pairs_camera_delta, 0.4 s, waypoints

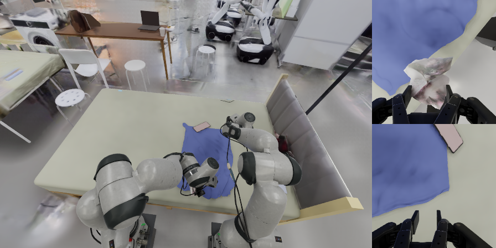R 384 62 1227, -1 30 96, 20 -94 29, 35. L 49 436 984, -25 69 68, 46 70 -54, 65. Camera 1655, 3 -63 -77

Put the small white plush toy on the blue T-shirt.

R: position x=+0 y=+0 z=+0 grip=-1 | L: position x=+44 y=-63 z=+63 rotation rx=+1.6 ry=-5.5 rz=-2.9 grip=-38
